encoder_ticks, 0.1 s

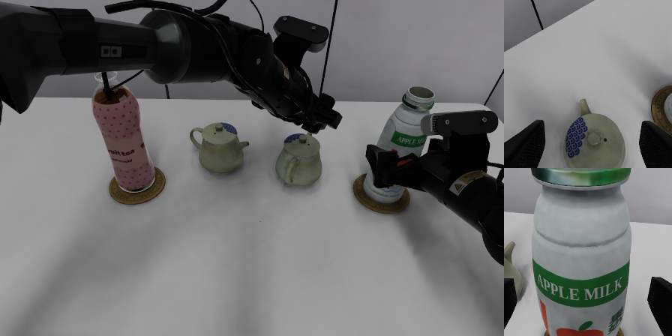R joints 10 114 -31 1 -59 -1, 428 -234 112, 94 16 -30, 17 -99 -1, 98. L joints -39 130 -106 1 23 1, 483 -81 142, 56 -47 -68, -65 -76 -1, 69. Camera 27 4 442, 73 -1 -68, 0 -100 2
2162,3344,1690,2058,1377,2037,98,1600,3524,843,2063,2305,2065,69

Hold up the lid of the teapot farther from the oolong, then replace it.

2163,3234,1751,2062,1483,2036,99,1600,3435,968,2066,2265,2063,70
